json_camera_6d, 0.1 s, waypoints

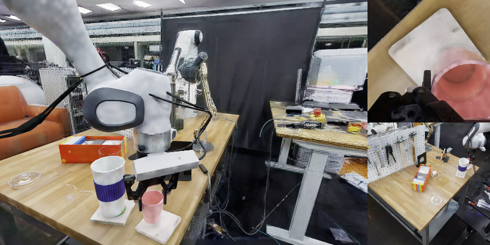R -84 219 487, -5 96 28, -91 8 -41, 63. Camera 438, 3 -95 -30
{"arm": {"position": [-0.084, 0.219, 0.487], "rotation": [0.415, 0.277, -0.866, -0.908, 0.077, -0.411], "gripper": 0.063}}

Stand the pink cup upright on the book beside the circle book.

{"arm": {"position": [-0.069, 0.244, 0.501], "rotation": [0.433, 0.279, -0.857, -0.901, 0.105, -0.421], "gripper": 0.023}}
